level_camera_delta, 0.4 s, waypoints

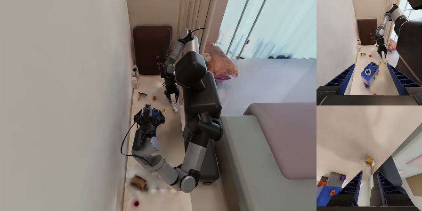R 127 1079 857, 14 87 -47, 96 -1 28, 46. L -45 782 557, 5 26 97, 100 0 -5, 103. Camera 1118, 0 79 61, 100 0 0

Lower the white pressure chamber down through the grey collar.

R505522484499499500498 L500500500499499499501
